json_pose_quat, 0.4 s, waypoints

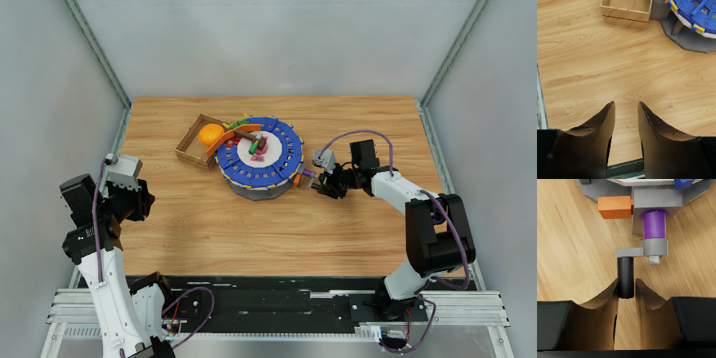R 335 -144 59, 29 70 -65, 92 -38 -1, 17. L 223 328 218, 82 -19 -54, -23 -97 -1, 27. Camera -142 -3 941, 50 2 -86, 2 -100 -2
{"right": {"position": [0.335, -0.144, 0.059], "rotation": [0.233, -0.757, -0.504, -0.344], "gripper": 0.017}, "left": {"position": [0.223, 0.328, 0.218], "rotation": [0.051, 0.871, -0.103, 0.478], "gripper": 0.027}}

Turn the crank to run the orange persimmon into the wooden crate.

{"right": {"position": [0.359, -0.138, 0.105], "rotation": [0.217, -0.722, -0.515, -0.409], "gripper": 0.000}, "left": {"position": [0.223, 0.328, 0.217], "rotation": [0.055, 0.872, -0.104, 0.474]}}
